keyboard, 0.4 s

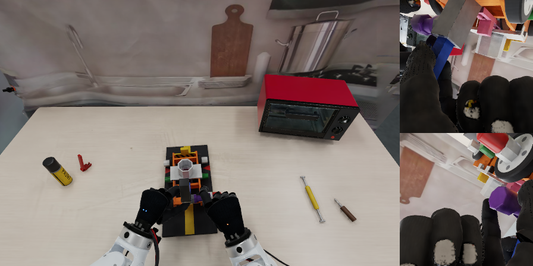R 12 604 299, -55 61 57, 7 71 -70, 33, tips -10 -131 195, -2 -178 190, -4 -127 90, 6 -125 86, 10 -127 69. L -42 563 277, 85 46 27, -8 -38 92, 9, tips -14 149 186, -14 161 176, -11 134 94, -1 132 79, 10 126 67. Camera 699, -1 73 68, 100 2 0

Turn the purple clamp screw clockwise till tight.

R> x3 L> x9
